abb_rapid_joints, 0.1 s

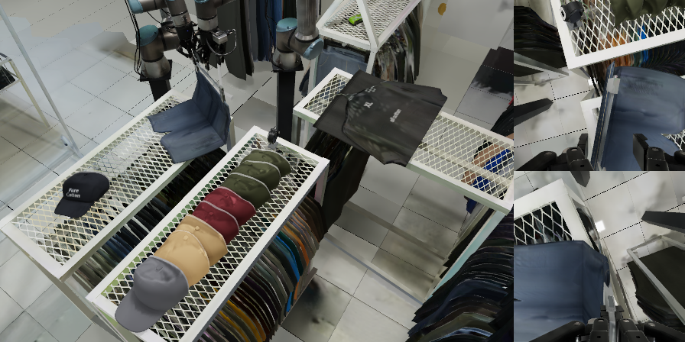R joints 107 -124 135 -119 -84 -9, 263 -103 224, 27 19 -94, -46 89 5, 8. L joints 36 -82 81 -90 -90 90, 440 -15 327, 1 -1 -100, 59 -81 2, 51. Camera 1815 83 1309, -63 3 -77, 8 100 -3
T_ROB_R: MoveAbsJ [106.6,-124.5,135.2,-119.1,-84.0,-8.9], vmax, fine, tool0;
T_ROB_R: g_MoveTo 8.2;
T_ROB_L: MoveAbsJ [36.4,-81.9,81.4,-90.4,-89.6,90.5], vmax, fine, tool0;
T_ROB_L: g_MoveTo 51.5;

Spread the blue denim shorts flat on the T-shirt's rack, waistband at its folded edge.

T_ROB_R: g_MoveTo 0.0;
T_ROB_L: MoveAbsJ [35.6,-79.6,84.7,-93.1,-86.9,100.5], vmax, fine, tool0;
T_ROB_L: g_MoveTo 51.7;
